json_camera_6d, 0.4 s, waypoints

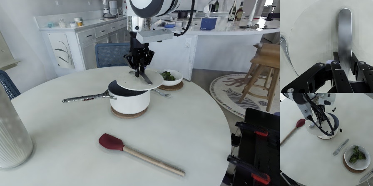R 0 -83 619, 1 86 51, -82 30 -49, 22. Camera 445, -2 -86 -51
{"arm": {"position": [0.000, -0.083, 0.619], "rotation": [0.577, 0.415, -0.703, -0.816, 0.303, -0.492], "gripper": 0.022}}

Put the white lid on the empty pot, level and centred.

{"arm": {"position": [-0.054, -0.084, 0.665], "rotation": [0.578, 0.397, -0.712, -0.815, 0.320, -0.483], "gripper": 0.000}}
